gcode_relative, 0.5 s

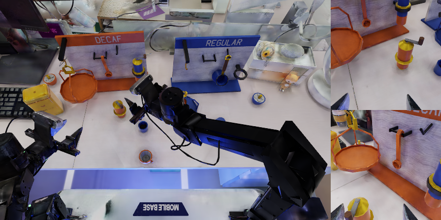R 358 91 172, 60 76 -24, 79 -61 2, 55. L 242 272 162, 84 -35 -41, -38 -93 1, 57. Camera 0 -5 716, 48 -2 -88, 1 -100 2

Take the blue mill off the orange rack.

T1 G91 G1 X90.2 Y-26.8 Z-11.0 A3.6 B-3.1 C-12.4 S60.2
T2 G91 G1 X0.0 Y0.0 Z0.0 A0.0 B0.0 C0.0 S57.7
